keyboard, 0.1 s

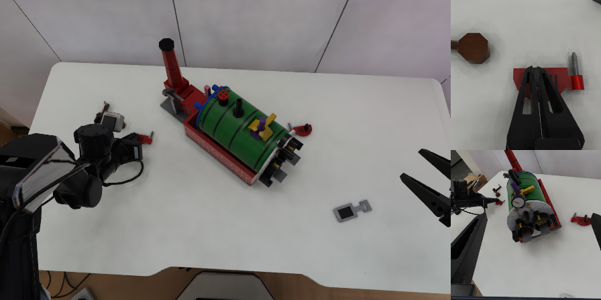R 318 450 160, -68 10 73, 69 42 59, 97. L -247 712 341, 19 61 77, 98 -6 -20, 6. Camera 729, 0 92 39, 100 0 0

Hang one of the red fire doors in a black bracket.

L> d1 r7 x6
